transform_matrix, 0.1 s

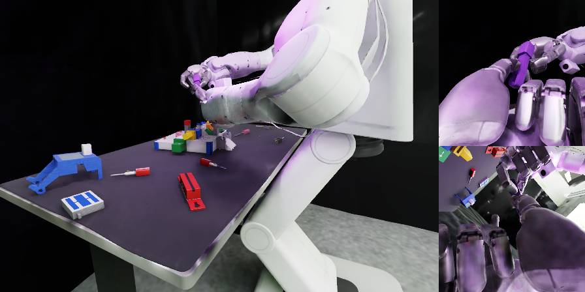R 475 57 240, -47 72 -51, -85 -52 6, 36, tips -41 -72 200, -37 -115 199, -18 -75 99, 1 -78 90, 19 -87 80. L 431 98 233, 67 -35 66, 8 -84 -53, 10, tips -39 87 192, -38 104 193, -17 75 101, 3 76 93, 21 82 84. Camera -30 775 243, 47 -85 -26, -88 -48 0
right matrix: 0.225 -0.854 -0.469 0.475 -0.466 -0.517 0.718 0.057 -0.856 0.057 -0.514 0.240; gripper: 0.036; thumb: -0.041 -0.072 0.200; index: -0.037 -0.115 0.199; middle: -0.018 -0.075 0.099; ring: 0.001 -0.078 0.090; little: 0.019 -0.087 0.080
left matrix: -0.740 0.084 0.668 0.431 -0.410 -0.843 -0.349 0.098 0.533 -0.532 0.658 0.233; gripper: 0.010; thumb: -0.039 0.087 0.192; index: -0.038 0.104 0.193; middle: -0.017 0.075 0.101; ring: 0.003 0.076 0.093; little: 0.021 0.082 0.084

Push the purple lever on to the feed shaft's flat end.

right matrix: 0.227 -0.853 -0.471 0.475 -0.464 -0.519 0.717 0.057 -0.856 0.056 -0.514 0.240; gripper: 0.038; thumb: -0.040 -0.073 0.200
left matrix: -0.738 0.105 0.667 0.435 -0.432 -0.833 -0.346 0.097 0.519 -0.543 0.660 0.230; gripper: 0.000; thumb: -0.039 0.086 0.192
